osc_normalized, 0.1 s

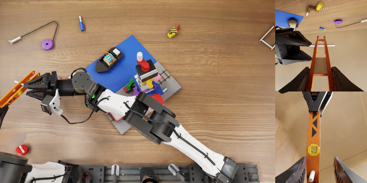R 271 383 181, -9 98 19, 40 -14 91, 38. L 204 450 209, 80 -35 -48, 39 92 -3, 27. Camera 29 21 890, 31 1 -95, -1 -100 -1

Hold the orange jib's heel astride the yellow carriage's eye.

[0.000, 0.000, -0.002, 0.000, 0.000, 0.000, 0.18, 0.000, 0.000, 0.000, 0.000, 0.000, 0.000, 1.00]
